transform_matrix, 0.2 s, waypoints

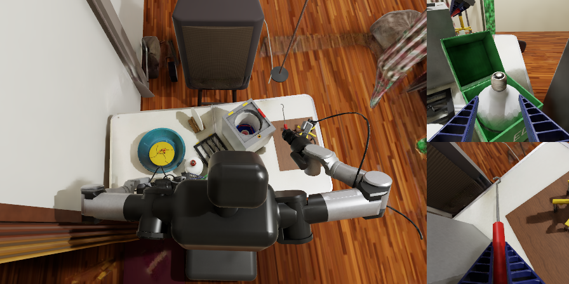R 417 -323 198, 76 12 -64, -26 -85 -47, 16. L 145 90 165, 17 -96 -22, -99 -17 0, 55. Camera -45 28 1403, 31 1 -95, 2 -100 -1
right matrix: 0.601 -0.257 0.757 0.417 -0.518 -0.846 0.124 -0.323 0.609 -0.467 -0.642 0.198; gripper: 0.016
left matrix: 0.033 -0.985 0.167 0.145 -0.218 -0.170 -0.961 0.090 0.975 -0.005 -0.221 0.165; gripper: 0.055

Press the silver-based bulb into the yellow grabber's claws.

right matrix: 0.607 -0.188 0.772 0.400 -0.443 -0.887 0.132 -0.334 0.660 -0.422 -0.621 0.175; gripper: 0.000
left matrix: 0.033 -0.985 0.168 0.146 -0.217 -0.171 -0.961 0.082 0.976 -0.005 -0.219 0.163
